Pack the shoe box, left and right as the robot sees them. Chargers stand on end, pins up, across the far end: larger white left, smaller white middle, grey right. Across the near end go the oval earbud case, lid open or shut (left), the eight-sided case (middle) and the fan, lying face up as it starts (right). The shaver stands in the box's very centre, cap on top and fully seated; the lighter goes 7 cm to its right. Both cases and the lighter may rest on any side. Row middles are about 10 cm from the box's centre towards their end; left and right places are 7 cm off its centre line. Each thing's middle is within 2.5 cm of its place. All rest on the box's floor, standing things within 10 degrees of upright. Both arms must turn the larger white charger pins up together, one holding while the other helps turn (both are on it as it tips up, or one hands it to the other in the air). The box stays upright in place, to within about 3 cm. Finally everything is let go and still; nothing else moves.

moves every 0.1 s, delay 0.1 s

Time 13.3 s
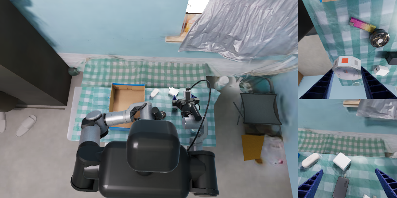C572 R553793356490559580599501512104e560757236 L513800304522597493522502598054e431738297

L474487509501518503490
L473488509501518503490
L473488509500518503490
L473488508499518503490
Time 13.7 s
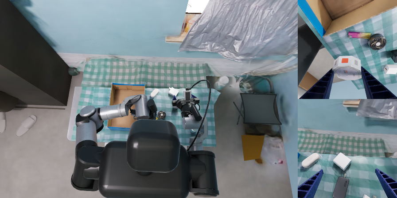C572 R553793356490559580599501512104e560757236 L503796307516598489545502589054e426732301

L473489510499517503490
L472490510499517503490e488478511
L472490510499518503490e488476511
L470493510498518503490
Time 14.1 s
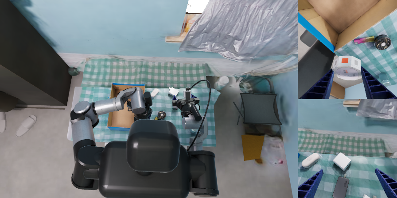C572 R553793356490559580599501512104e560757236 L490790310508598483571506570054e421724305

L470496509497517502490
L469500509497517502490
L470502509497518502490e491483505
L471508508496517502490e494485505
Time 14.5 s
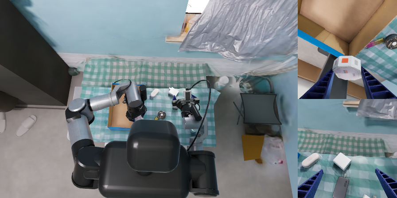C572 R553793356490559580599501512104e560757236 L478790313500597477588510547054e418719307

L472513510497517501490
L476519507496517501490
L479523505495517501490
L484526503494517501490
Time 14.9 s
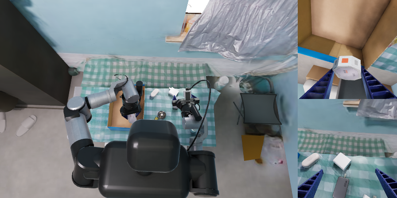C572 R553793356490559580599501512104e560757236 L469796316493596473597513521054e418716308

L486528502494516501490e516504504
L488529502494517500490e518505504
L489529503494517500490
L490530502494516500490
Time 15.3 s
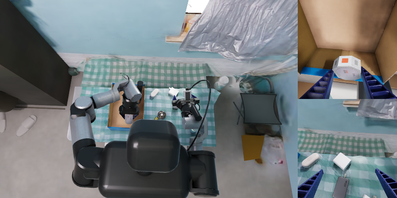C572 R553793356490559580599501512104e560757236 L464808317486594468599513493054e425720309

L490530502493516500490
L491530502494512500490
L492529502496508500490
L492526500498504501490
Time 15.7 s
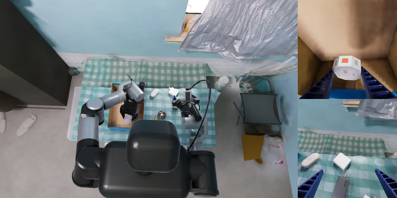C572 R553793356490559580599501512104e560757236 L461820318480591464595510472054e435725307

L495522499
L497517499
L498514499
L498512499
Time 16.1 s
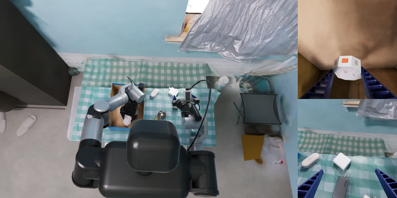C572 R553793356490559580599501512104e560757236 L460826318479591464595510471054e440728306

L498510499
L499504499500500500514
L499500499500500500512
L500496500500500500510
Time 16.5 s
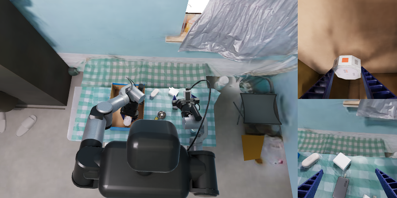C572 R553793356490559580599501512104e560757236 L460829318479591464595510471060e442729305

L500493500
L503481502
L506471504501501499500
L514460504505503496500
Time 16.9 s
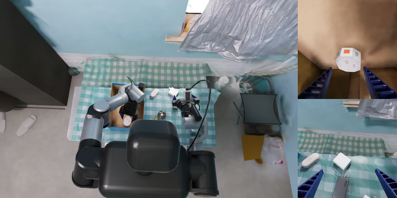C572 R553793356490559580599501512104e560757236 L461822319479591465595511472065e437725307

L520453502507504493500
L528451499508506492500
L531453498508506493500
L520473498504505496500
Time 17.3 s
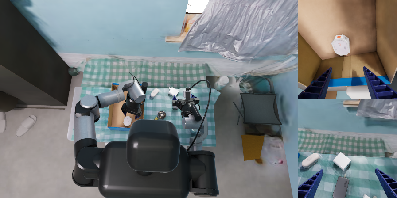C572 R553793356490559580599501512104e560757236 L471803319486596476594505468065e428718310

L506492500
hold
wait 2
R505497498499500500500 L514495498502501499500
R509493496498500499500 L528490497505502497500
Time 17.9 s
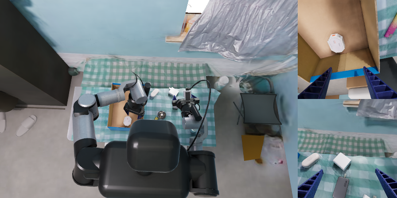C572 R553793355489560580599501512104e562757236 L474800319487597478594505466065e428715311

R510491497e526494502 L530488498505503496500
R509491497499499500500e532493502 L530492498505503496500
R509491495498498499500 L534494498506503496500
R511490495497500499500 L538494497505503496500
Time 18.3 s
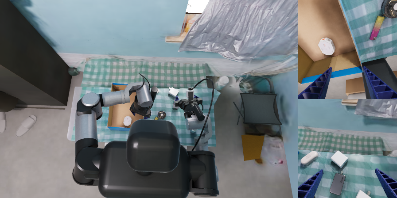C572 R557790353490562578599501513104e570755236 L487797317492599486593502463065e433715312

R508492497 L525496499504502497500
R509491497499500500500e518494502 L524503500504502497491
R512490495498499500500e521492502 L530509498505502497491
R514489494497499498500 L535512496506503497495
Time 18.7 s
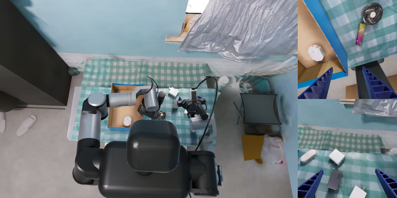C572 R561787351490564576599501513104e575753237 L497797317495599491592501460059e439715312

R509492497 L520508500504502498500
R508491498499500500500 L510517500504501498489
R511491495498499500500 L507529502505501498489
R514488496498499499500 L508534497504502498494
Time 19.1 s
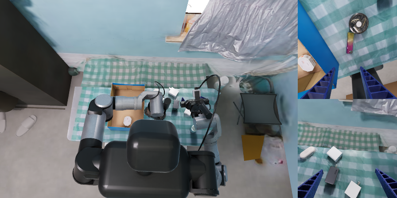C572 R565784349490567574599501513104e579751238 L506803316499600499590500457049e445718311

R509492497 L505524500503502498500
R508493498499500499500 L501520499503501498494
R507494496 L500520501504501499494
R507493498499500499500 L499519498502501499500
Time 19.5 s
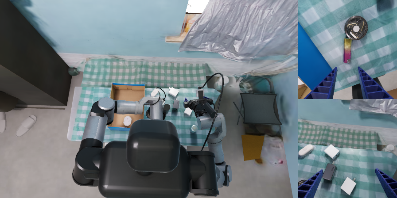C572 R569781348490569572599500514104e583749238 L507814316502600505589500454041e446723308

R506495498 L500515499502501499500
R505495499 L499513501
R504497498499500500500 L500510500501500499500
R503498498 L499508501
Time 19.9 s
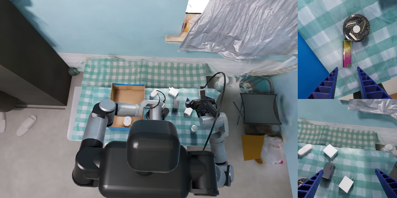C572 R571779347490570571599500514104e585748239 L508819316504600507588500453041e446726307

R502497500 L498507500501500500500
R502497500 L499507501
R502497499 L500507500501500499500
R503498499 L499507501
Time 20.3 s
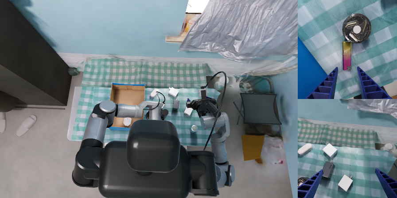C572 R572778346490570571599500514104e586748239 L508822316505600508588499452041e446727306

R502499499 L498505500
L499502501
L499501502
hold
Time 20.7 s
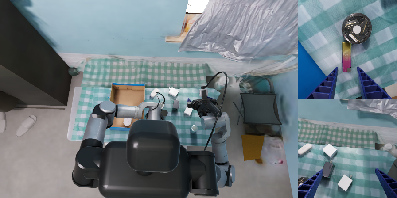C572 R572778346490570570599500514104e586748239 L508823316505600508588499453041e446728305

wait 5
L500512500501501500500
L500524500
L498524498
L499519500
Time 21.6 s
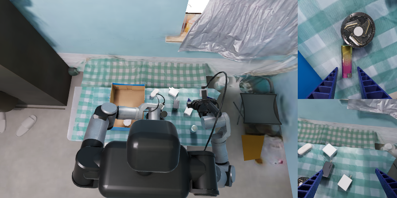C572 R572778346490570570599500514104e586748239 L508830316506599509588500452041e447730304

L500510501500501501460
L500503499500501501460
L500500500500500500475
L500500500500500500479
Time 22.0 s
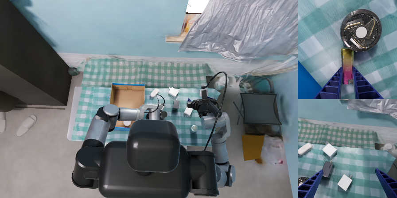C572 R572778346490570570599500514104e586748239 L508832316505599509587500451023e448731303

L500500499500500500479
L500500499500500500479
L500482502500497500490
L500464505499495499490
L503457512498489498490
L503459514498483498490
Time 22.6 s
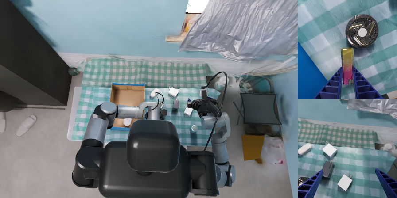C572 R572778346490570570599500514104e586748239 L507824318504600508590500457023e446728305

L503460517498482498490
L502461519497482498490e494490506
L502477513499489498490e496496502
L502493504500497498490
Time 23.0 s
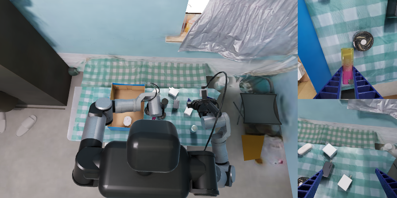C572 R572778346490570570599500514104e586748239 L508808325505600506598496482023e444723308

hold
hold
hold
L490488504499492500490
L481477509497485499490
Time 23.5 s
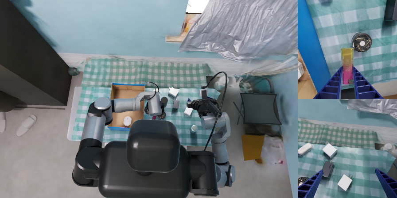C572 R572778346490570570599500514104e586748239 L506807325505600505599496487023e441722309

L475474514497482499490
L474476514498482499490
L472482514498482499490
L471488514497483499490
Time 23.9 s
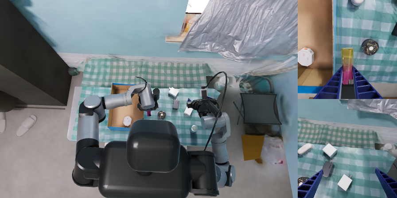C572 R572778346490570570599500514104e586748239 L495797331505600503599495514023e431719310

L481493508498489499490
L481497509498489499490
L474499512497485499490
L478500512499488500490e487504495
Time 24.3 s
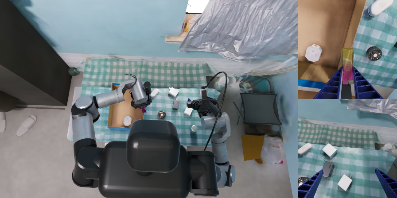C572 R572778346490570570599500514104e586748239 L485796336505600500595495532023e424718309

L481508510499488500490e491508493
L478515510497484500490
L481511510498488501490
L490518506498488500490
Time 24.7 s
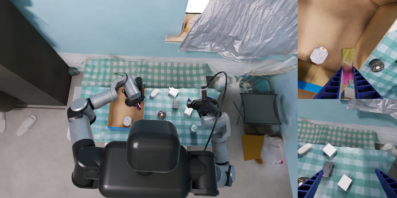C572 R572778346490570570599500514104e586748239 L477800339505600499588497548023e420721307

L494529505498484500490
L493523501498488501490
L498523500498488500490
L500531501497484500490
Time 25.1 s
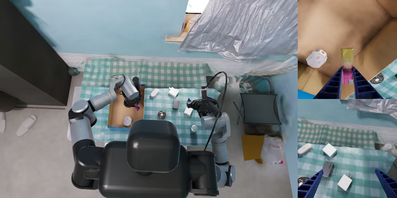C572 R572778346490570570599500514104e586748239 L476809341506600498577497563023e421725305

L499524498497489501490
L498521499499493501490
L500526501499493500490
L499528498498495500490e513515493
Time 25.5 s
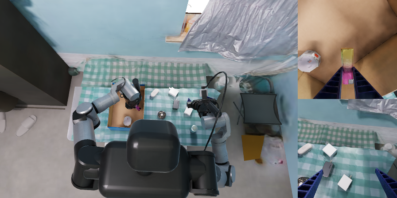C572 R572778346490570570599500514104e586748239 L476818341506600496569499572023e424728303

L499522500e511512494
L500516500
L499513500
L499511500
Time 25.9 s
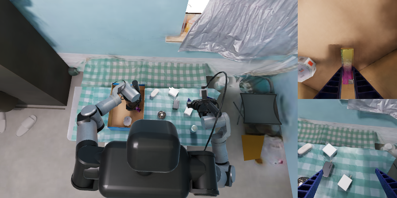C572 R572778346490570570599500514104e586748239 L475827341506600495567499574023e428733301

L499509499
L499504500500500501514
L500500499500500501513
L500495500500500500511
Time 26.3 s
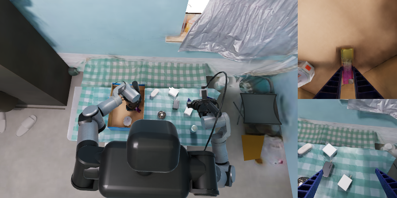C572 R572778346490570570599500514104e586748239 L475829341505600495567500574029e429733301

L501492501
L499478501501497500500
L500465501501494499500
L499452502503489498500
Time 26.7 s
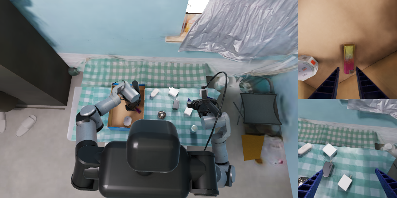C572 R572778346490570570599500514104e586748239 L474823340505600496564500577035e425732301

L498444502505484497500
L496441501505483497500e470492493
L495442499504482497500e476493493
L499466500503490497500
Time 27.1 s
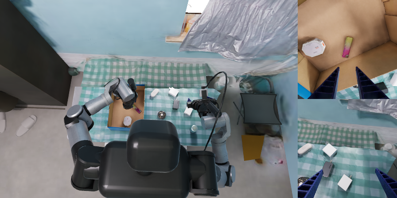C572 R572778346490570570599500514104e586748239 L472801341508600503544494590035e414727300

L501489501
hold
hold
hold
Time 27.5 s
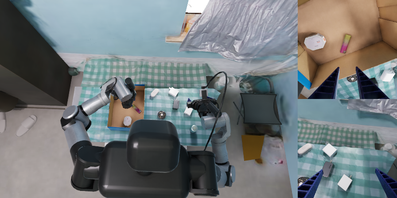C572 R572778346490570570599500514104e586748239 L472796341509599505539492592035e411726299

L508499498501492498500
L515499496503484497500
L520500493503483496507
L521500493503484495507
L520500494503484495508
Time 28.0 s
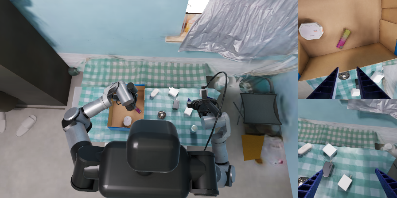C572 R572778346490570570599500514104e586748239 L477795339511599511517487598040e412729298

L520500494502484495505
L520499494502483494506
L520499493503483494500
L520500493502484494506
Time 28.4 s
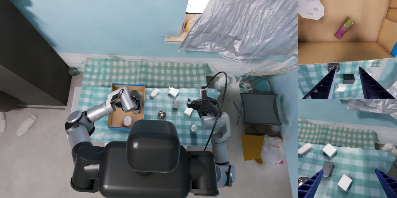C572 R572778346490570570599500514104e586748239 L485795338516597520487482597049e415735294

L520501492502484494500
L519501493502483494506
L520500491501484493500
L519500492501484493506
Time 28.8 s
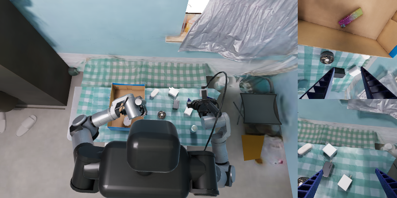C572 R572778346490570570599500514104e586748239 L493795335519595527461482590056e419741289

L519501492501484493500
L520501492501485492506
L519502492501485492500
L519502493501484491506
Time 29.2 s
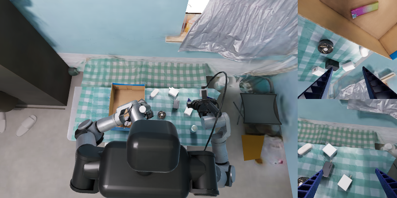C572 R572778346490570570599500514104e586748239 L500796333521592534438486577063e425747284

L520503492501484491500
L520504492500485491506
L520505492500485490500
L522511492500486492509
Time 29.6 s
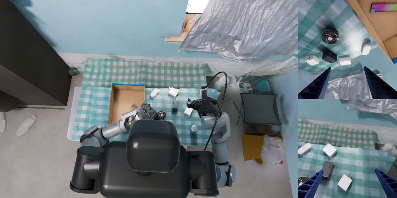C572 R572778346490570570599500514104e586748239 L508796331525588541420495560071e431752277

L526518489499489494507e517506491
L523526491499495497513e511502498
L516532495500500500510
L511532496500500501505
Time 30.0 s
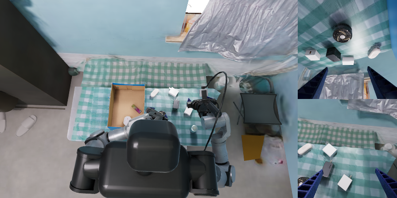C572 R572778346490570570599500514104e586748239 L517804328527586543415500553084e436754274

L506521496
L502518497
L501519499e498498504
L499520498e498498505
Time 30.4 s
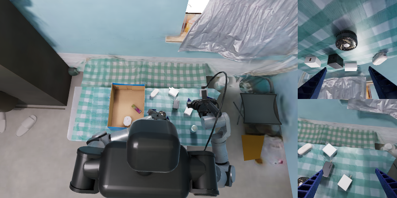C572 R572778346490570570599500514104e586748239 L520814327527586543415500552086e437755272

L498515501
L498513501
L498510501
L499509499
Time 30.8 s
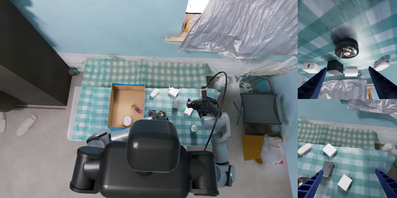C572 R572778346490570570599500514104e586748239 L519818327526586543415500553086e437755273

L500508499
L500507499
L500507499
L500507499
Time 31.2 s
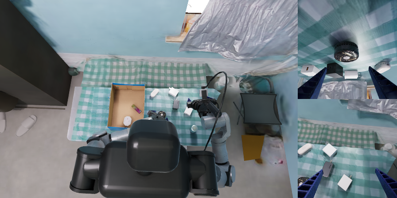C572 R572778346490570570599500514104e586748239 L519821327526586543415499553086e437755273

L500505499
L500503499
L501502499
hold
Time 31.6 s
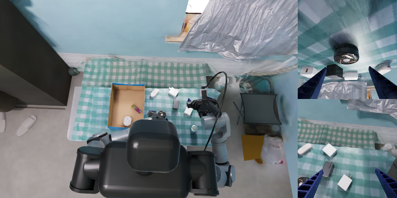C572 R572778346490570570599500514104e586748239 L519822327526586543415499553086e438755272

hold
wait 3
L502512502
L503523505
L501523505
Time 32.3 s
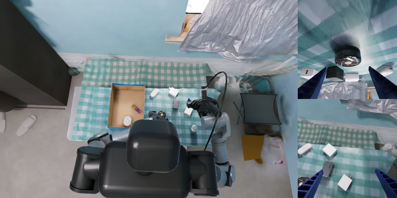C572 R572778346490570570599500514104e586748239 L520827328527586543415500553086e439755272

L501517506
L502509504500500500460
L500503502500500500460
L500499501500500500460
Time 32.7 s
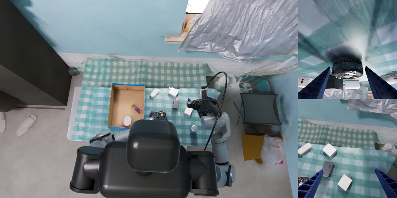C572 R572778346490570570599500514104e586748239 L521831329526587543415500553066e442755272

L500499501500500500460
L500499501500500500460
L500499501500500500460
L498479500
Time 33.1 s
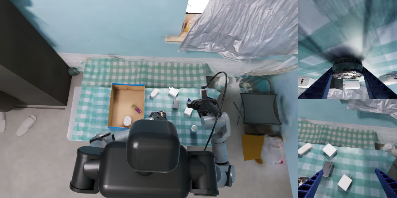C572 R572778346490570570599500514104e586748239 L521831329526587543415500553060e441755273

L496459499
L496444500
L492441499
L490439499
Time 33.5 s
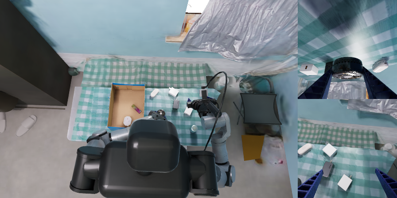C572 R572778346490570570599500514104e586748239 L517816328525587542415499552060e437754274

L489439498
L495463500
L500487502
hold
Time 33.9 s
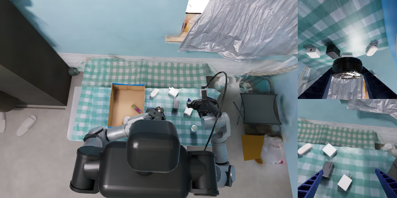C572 R572778346490570570599500514104e586748239 L514798327526587543415500552060e432752278

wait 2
R493505503498497499500 L488497499499508502490
R485511505497495499500 L478495497497516505490
R479515508497494499500 L473493500498517505490
R476518509497493498500 L475492499498518504490
